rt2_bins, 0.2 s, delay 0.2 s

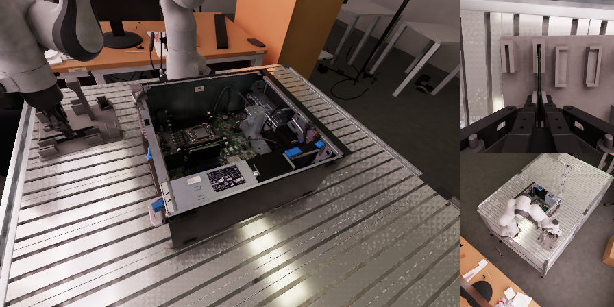R 464 -115 128, 0 0 -100, -62 -79 0, 4. Camera 709 443 585, -64 -16 -75, -37 92 12

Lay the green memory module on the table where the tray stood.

0 134 132 155 129 128 139 255
